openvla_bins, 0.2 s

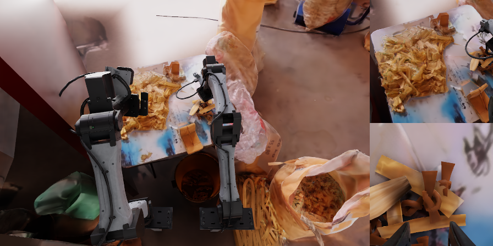R 108 -121 1102, -3 32 95, 87 -46 19, 33. L -172 -83 702, 8 -37 92, 99 10 -5, 98. Camera 974, 0 -48 -88

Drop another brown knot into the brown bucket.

129 128 128 128 127 128 88 128 128 128 128 128 128 255
